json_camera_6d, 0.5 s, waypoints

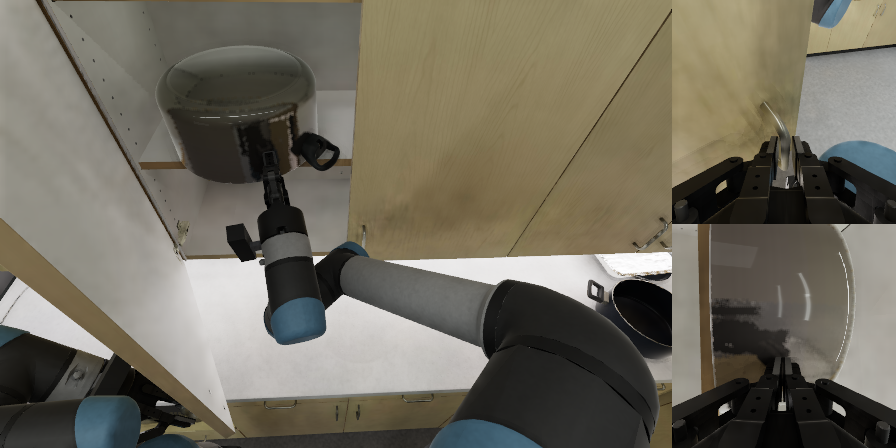R -115 -108 585, -23 -88 41, 3 -42 -90, 1. L -254 318 560, 70 54 47, -12 74 -66, 14. Camera 1074, 2 -67 -75
{"right": {"position": [-0.115, -0.108, 0.585], "rotation": [-0.974, 0.192, -0.124, 0.032, -0.425, -0.905], "gripper": 0.001}, "left": {"position": [-0.254, 0.318, 0.560], "rotation": [0.705, -0.408, -0.581, -0.120, 0.738, -0.664], "gripper": 0.014}}

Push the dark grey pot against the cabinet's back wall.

{"right": {"position": [-0.108, -0.123, 0.596], "rotation": [-0.974, 0.190, -0.125, 0.034, -0.423, -0.905], "gripper": 0.000}, "left": {"position": [-0.254, 0.318, 0.560], "rotation": [0.705, -0.408, -0.581, -0.120, 0.739, -0.663], "gripper": 0.013}}
